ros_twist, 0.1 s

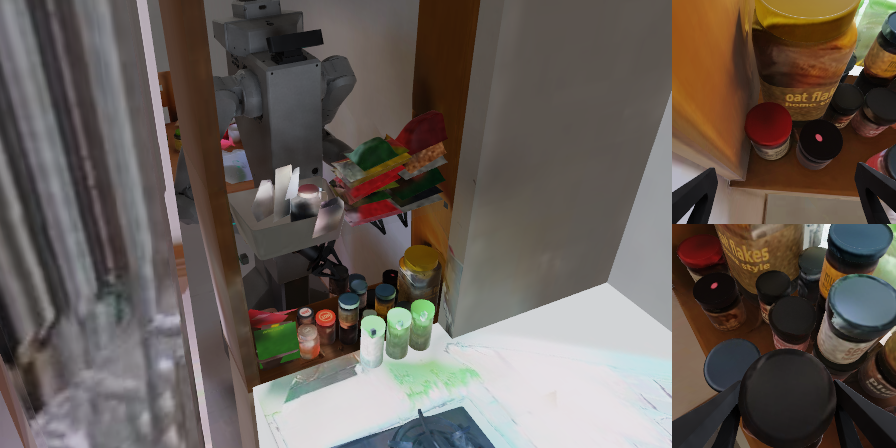R 419 -6 165, 50 63 -59, 78 -63 -1, 58. L 363 247 217, 79 1 -61, 2 -100 1, 89. Camera 1735 -724 1374, -73 39 -56, 48 88 0

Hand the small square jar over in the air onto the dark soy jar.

right_twist: {linear: {x: 0.006, y: -0.007, z: -0.005}, angular: {x: 0.01, y: 0.00, z: -0.09}}
right_gripper: {position: 0.040}
left_twist: {linear: {x: 0.000, y: 0.000, z: 0.000}, angular: {x: 0.00, y: 0.00, z: 0.00}}
left_gripper: {position: 0.089}
